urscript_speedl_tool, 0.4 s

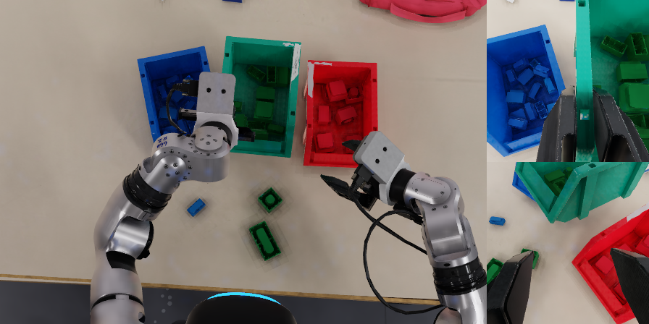R 141 899 266, -72 51 47, 56 2 83, 58. L -32 904 364, 8 65 76, 100 0 -10, 11. Camera 1067, 0 96 28, 100 0 0

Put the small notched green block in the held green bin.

speedl(in_tool([-0.013, 0.004, -0.019, 0.00, 0.02, 0.00]), a=5) # right
rq_move(67) # right
speedl(in_tool([-0.010, 0.019, -0.001, 0.03, 0.01, -0.04]), a=5) # left
rq_move(255) # left
